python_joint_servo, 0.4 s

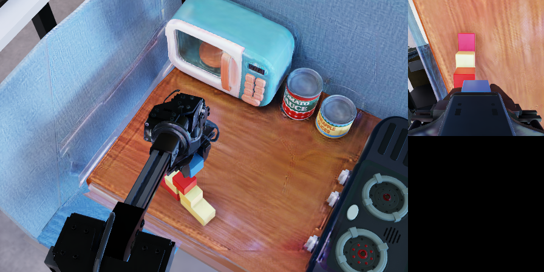R joints 18 2 25 -1 64 -60, 265 87 127, -2 -1 -100, 98 -21 -1, 29. Camera -14 -125 870, 39 26 -88, 55 -83 0
arm.servo_j([0.310, 0.033, 0.431, -0.015, 1.119, -1.045])
arm.gripper.move(0.029)

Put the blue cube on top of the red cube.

arm.servo_j([0.342, -0.020, 0.520, -0.022, 1.064, -1.009])
arm.gripper.move(0.016)
